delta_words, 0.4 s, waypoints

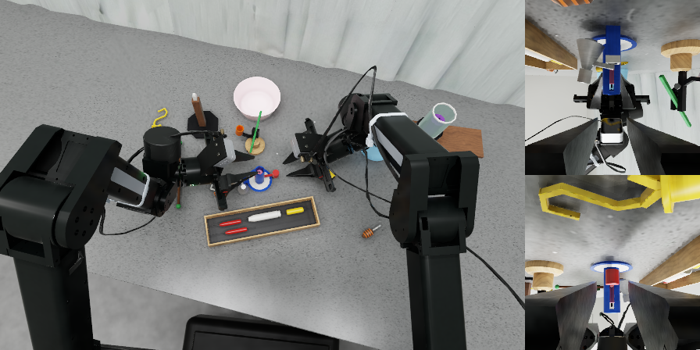R 74 703 290, -79 58 -19, 23 -1 -97, 30. L -14 648 271, 94 27 22, -23 1 97, 34. Camera 743, 2 93 36, 100 -2 0

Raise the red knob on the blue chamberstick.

R left 27 down 20 near 7 cw 1 open 1 L up 1 tipaway 0 open 1
